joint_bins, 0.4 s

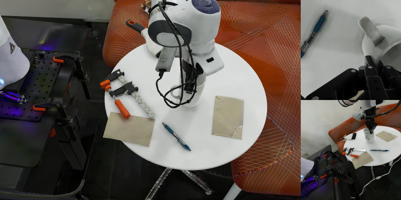R joints -2 37 2 -111 -2 148 9, 615 -5 127, -1 0 -100, 16 99 0, 7. Camera 557 -610 931, -7 56 -82, 99 12 0

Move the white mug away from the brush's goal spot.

122 101 137 89 123 140 98 1
